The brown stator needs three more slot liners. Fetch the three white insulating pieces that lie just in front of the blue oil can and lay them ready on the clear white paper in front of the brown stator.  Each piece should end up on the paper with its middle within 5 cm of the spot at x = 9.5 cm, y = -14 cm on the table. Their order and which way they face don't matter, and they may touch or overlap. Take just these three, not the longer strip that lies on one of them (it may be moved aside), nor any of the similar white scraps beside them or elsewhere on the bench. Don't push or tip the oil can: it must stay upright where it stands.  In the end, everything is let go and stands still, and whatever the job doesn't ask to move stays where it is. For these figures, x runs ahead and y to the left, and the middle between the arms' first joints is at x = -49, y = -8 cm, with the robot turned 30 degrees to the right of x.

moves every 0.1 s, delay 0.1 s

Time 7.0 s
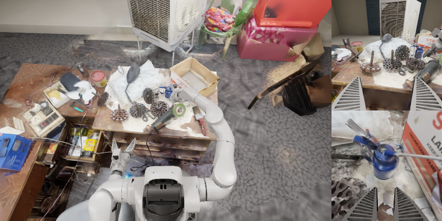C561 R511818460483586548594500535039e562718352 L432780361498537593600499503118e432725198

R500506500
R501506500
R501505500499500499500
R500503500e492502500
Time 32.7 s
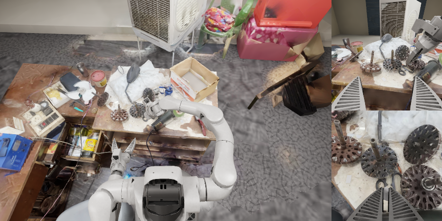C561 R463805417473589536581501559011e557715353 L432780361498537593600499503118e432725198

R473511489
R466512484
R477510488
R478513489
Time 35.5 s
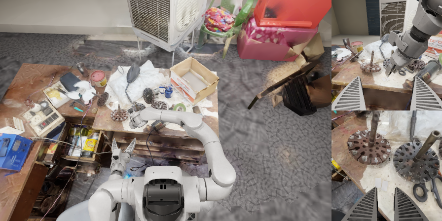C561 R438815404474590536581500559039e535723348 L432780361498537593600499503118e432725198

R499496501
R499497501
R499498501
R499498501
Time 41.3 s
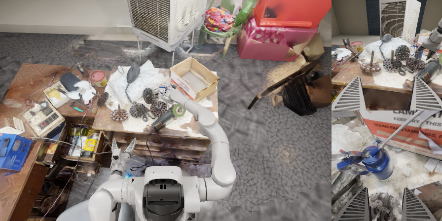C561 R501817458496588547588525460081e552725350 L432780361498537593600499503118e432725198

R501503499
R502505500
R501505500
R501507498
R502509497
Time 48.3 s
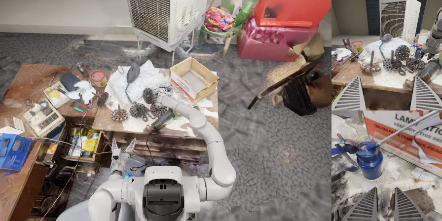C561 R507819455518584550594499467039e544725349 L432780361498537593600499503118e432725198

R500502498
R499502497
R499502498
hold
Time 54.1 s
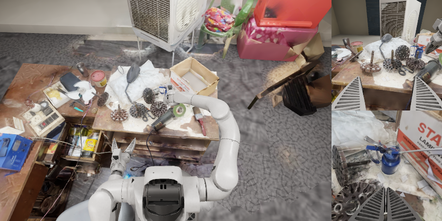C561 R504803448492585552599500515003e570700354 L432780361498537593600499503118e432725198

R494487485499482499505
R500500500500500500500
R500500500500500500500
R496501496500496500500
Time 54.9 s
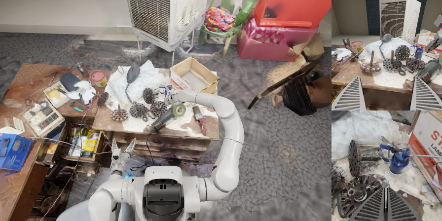C561 R501800445484585549595501530004e574695353 L432780361498537593600499503118e432725198

R509512504499493492534
R512518507499490489514
R514524507498488487500
R509517503498493492500
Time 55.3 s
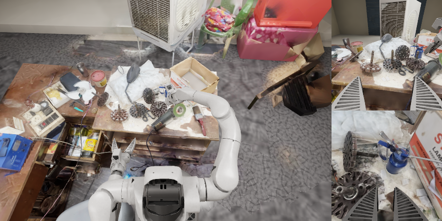C561 R506804448488587547591490541036e569696354 L432780361498537593600499503118e432725198

R505515502497493493520
R508518504497491492520
R508518503497492492510
R503512499498495495500
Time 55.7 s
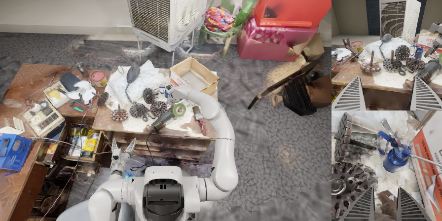C561 R509810451493590544584482551054e561699355 L432780361498537593600499503118e432725198

R502510499499496496520
R505511500498495496520
R505511500498496496510
R504510500498497497500
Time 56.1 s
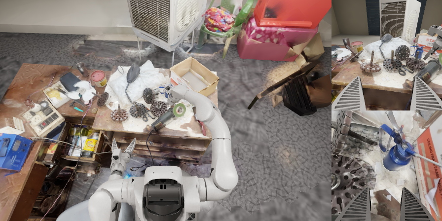C561 R511813452495591542579478557073e555702355 L432780361498537593600499503118e432725198

R503509499498497497500
R503508499499497497500
R502508499499497498500
R503508499499497498500
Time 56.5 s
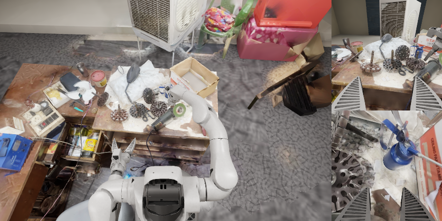C561 R512815452496591540576476561074e552705355 L432780361498537593600499503118e432725198

R503507499
R502505498e496508499
R501503499e496507499
R503504497
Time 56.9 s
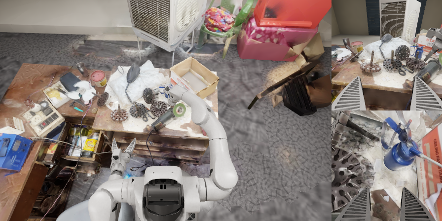C561 R512816453496592540574475563074e551706355 L432780361498537593600499503118e432725198

R502503498
R501503498
R501502498
R500502499
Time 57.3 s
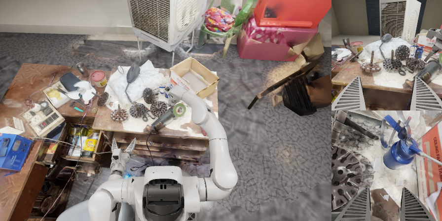C561 R513817452497592540574475563074e551707355 L432780361498537593600499503118e432725198

R500501499
hold
hold
hold
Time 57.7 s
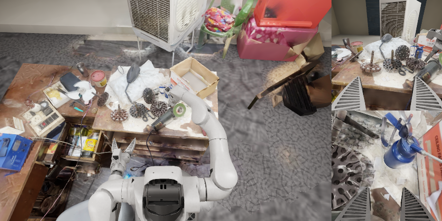C561 R513817452497592539574475563074e551707355 L432780361498537593600499503118e432725198

hold
R499501500
R498504500
R497506499
R498505499
R498504500
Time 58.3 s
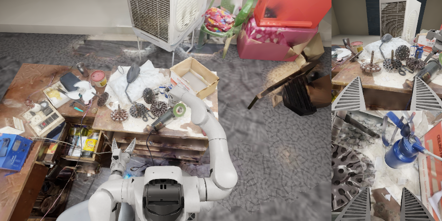C561 R512819452497592539574476563074e550708355 L432780361498537593600499503118e432725198

R499505502e493508498
R498506501
R499505499
R499503499
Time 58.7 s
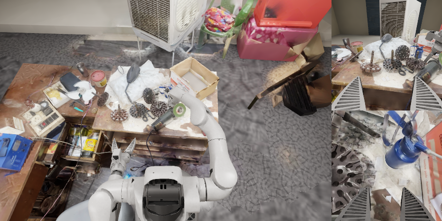C561 R512820452497592540574475563074e550710354 L432780361498537593600499503118e432725198

R500502500
R500502500
R500502500
R500502500
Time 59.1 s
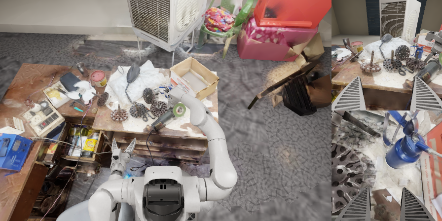C561 R512821452497592540574476563074e549711354 L432780361498537593600499503118e432725198

R500502500
R500502500
hold
R500502500
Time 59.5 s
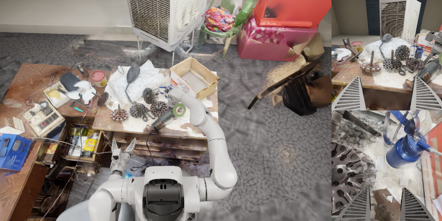C561 R512821452497592539574476563074e549711354 L432780361498537593600499503118e432725198

hold
hold
hold
R500501501e495503499
Re495503499
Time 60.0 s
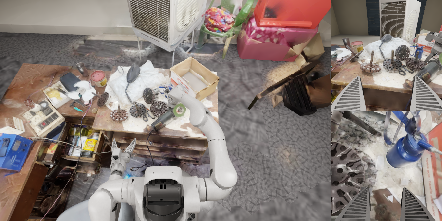C561 R512822452497592539574475563074e549712354 L432780361498537593600499503118e432725198

R500502500
hold
hold
hold
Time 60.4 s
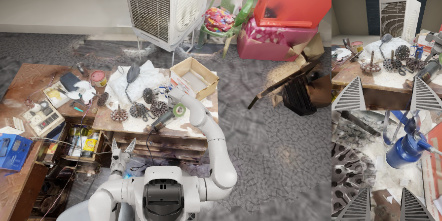C561 R512822452497592540574475562074e549712354 L432780361498537593600499503118e432725198

R500501499
hold
R500502499
hold
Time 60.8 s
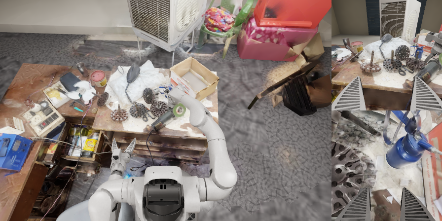C561 R512822452497592540574475563074e549713354 L432780361498537593600499503118e432725198

hold
R500500500
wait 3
R501501501
R501501502
R502501503
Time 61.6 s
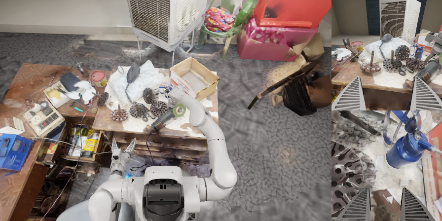C561 R512822452497592540574476563074e548713353 L432780361498537593600499503118e432725198

R503501503501500500500
R504500504e506498501
R500500500500500500500
hold
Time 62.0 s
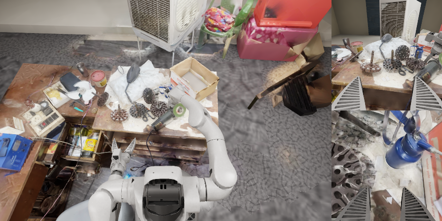C561 R512822452496592539574476563074e547714353 L432780361498537593600499503118e432725198

hold
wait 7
R501498501
R501498502
R502497503
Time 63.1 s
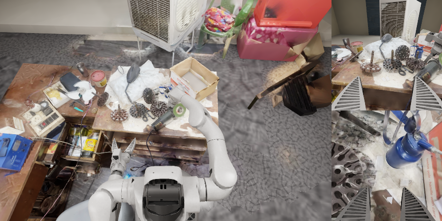C561 R512822452496592539574476563074e548714353 L432780361498537593600499503118e432725198

R503497503501500500500
R503500502e507497501
R502498503
R503496504502500500500
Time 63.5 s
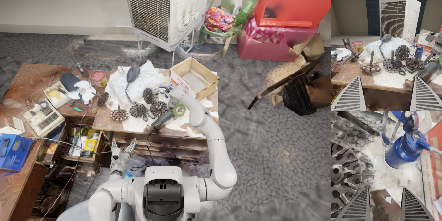C561 R513823453496592539574476563074e549713353 L432780361498537593600499503118e432725198

R504495504
R504495504
R503495504
R502498504
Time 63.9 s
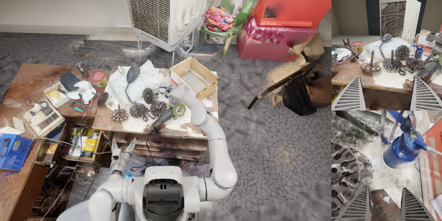C561 R513822453496591541574475563074e551712354 L432780361498537593600499503118e432725198

R503499505502500500500
R502500503
R501501501
R500500500
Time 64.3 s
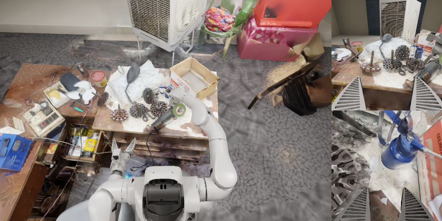C561 R514822455496590542574474562074e552712354 L432780361498537593600499503118e432725198

R500499500
R500500500
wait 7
R501498499
R501496498
R500500500
R500500500
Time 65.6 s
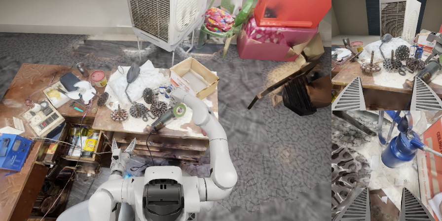C561 R515822454496591542574474562074e552711354 L432780361498537593600499503118e432725198

hold
R500499499
R500498499
R500497499
